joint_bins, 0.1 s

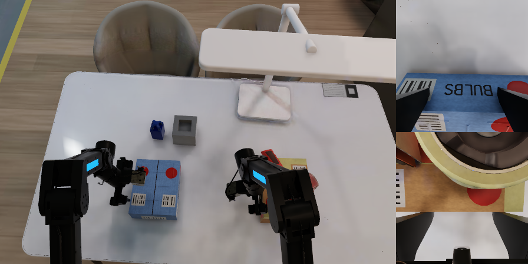R joints 12 142 87 -37 18 -77, 401 -223 66, -1 -30 -96, -100 2 1, 83. L joints 4 149 93 -36 20 95, 421 231 51, -3 -32 -95, 100 -2 -3, 83. Camera 67 -26 1104, 49 2 -87, 3 -100 -1

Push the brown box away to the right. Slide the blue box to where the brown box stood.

117 126 124 134 128 116 255 117 127 127 133 128 117 255
